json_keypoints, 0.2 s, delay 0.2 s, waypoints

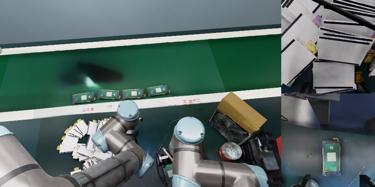R 266 -171 158, 0 0 -100, -12 99 0, 79. L 422 -16 5, 0 0 -100, 97 25 0, 79. Camera 63 -22 1000, 52 -5 -85, -10 -99 0
{"right": {"points": [266.6, -171.2, 277.6, 272.2, -219.9, 157.4, 260.5, -121.7, 157.8]}, "left": {"points": [421.9, -15.7, 125.0, 469.8, -4.1, 5.0, 374.3, -28.3, 5.0]}}

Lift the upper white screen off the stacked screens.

{"right": {"points": [267.2, -171.8, 278.3, 271.9, -220.6, 158.2, 260.2, -122.5, 158.5]}, "left": {"points": [422.4, -14.1, 127.0, 470.0, -2.1, 6.9, 374.5, -26.4, 7.0]}}
